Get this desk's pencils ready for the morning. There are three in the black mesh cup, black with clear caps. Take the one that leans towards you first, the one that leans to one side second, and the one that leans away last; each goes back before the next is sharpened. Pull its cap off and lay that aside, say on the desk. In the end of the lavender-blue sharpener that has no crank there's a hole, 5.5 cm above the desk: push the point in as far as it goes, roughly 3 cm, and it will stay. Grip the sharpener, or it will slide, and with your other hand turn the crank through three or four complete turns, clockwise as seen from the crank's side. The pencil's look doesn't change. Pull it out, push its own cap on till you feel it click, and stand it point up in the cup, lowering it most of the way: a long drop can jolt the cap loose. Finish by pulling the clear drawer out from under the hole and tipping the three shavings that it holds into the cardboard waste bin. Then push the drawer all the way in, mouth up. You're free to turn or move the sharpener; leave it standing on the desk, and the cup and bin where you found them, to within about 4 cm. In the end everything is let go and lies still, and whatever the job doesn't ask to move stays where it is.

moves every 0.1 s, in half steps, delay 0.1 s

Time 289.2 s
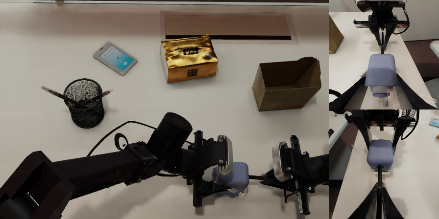C560 R564705324422562502504501600006 L547704324588548495494499400057

L494502509
R496498501 L493500507
R491498501 L493500507
R488498501 L494502509
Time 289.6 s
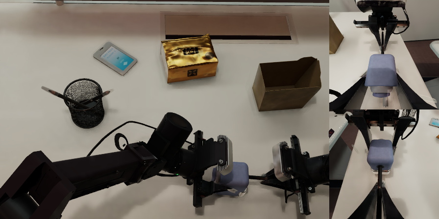C560 R565705324422562502504502600006 L547704324588548495494499400057

R487498502 L496500508
R485498503 L493500507
R487498502 L494500509
R485498503 L494502509
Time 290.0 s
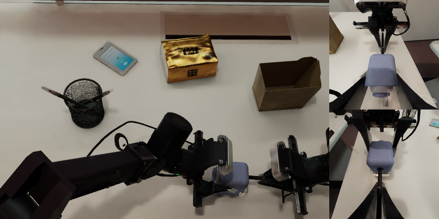C560 R563705324421562502504502600006 L547704324588548495494499400057

R482498502 L493502507
R487498502 L494502506
R494498502 L494500509
R497498502 L494500509
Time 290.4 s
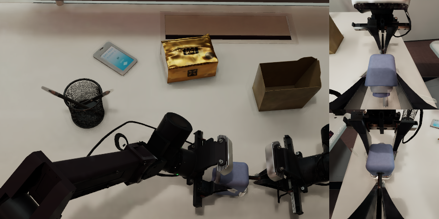C560 R561705324421562502504502600006 L547704324588548495494499400057

R498498501 L494500509
L494502506
L494500506
L494500509
L494500509
L494500506
L493500507
L494502509
L496500508
L493500507
R489500502 L493502507
R482500502 L494500509
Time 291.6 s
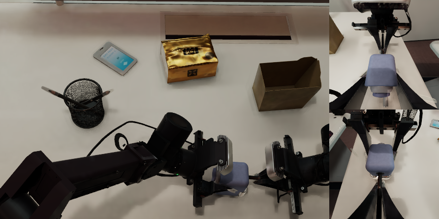C560 R561705324421562502504502600006 L547704324588548494494499400056

R479500502 L494500509
R477500501 L494502506
R476502500 L498502504
R480502499
